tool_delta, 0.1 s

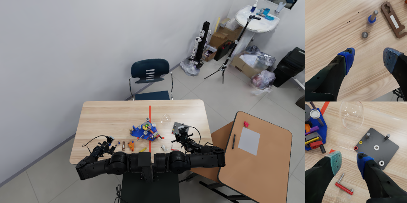R 182 1151 436, -26 64 73, 94 0 33, 20. L -333 1286 373, 25 87 43, 86 0 -51, 41. Camera 1359, -1 85 53, 100 1 0

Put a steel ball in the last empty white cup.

R500500500500500500501 L498497511500500500501
